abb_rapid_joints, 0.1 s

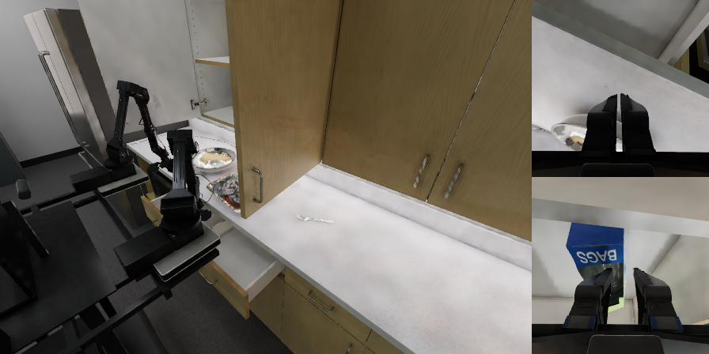R joints 56 62 16 105 20 30, 174 94 -92, -13 42 -90, -98 -21 4, 25. L joints 13 24 61 39 -25 134, 285 307 59, 40 -16 -90, -30 91 -29, 3. Camera -228 -897 780, 61 59 -52, 70 -72 0
T_ROB_R: MoveAbsJ [55.8,62.0,15.9,104.8,20.1,30.5], vmax, fine, tool0;
T_ROB_R: g_MoveTo 25.3;
T_ROB_L: MoveAbsJ [13.3,24.3,61.3,38.6,-24.5,133.6], vmax, fine, tool0;
T_ROB_L: g_MoveTo 2.9;

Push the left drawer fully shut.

T_ROB_R: MoveAbsJ [55.7,62.3,16.4,105.1,20.4,30.1], vmax, fine, tool0;
T_ROB_R: g_MoveTo 28.2;
T_ROB_L: g_MoveTo 3.0;
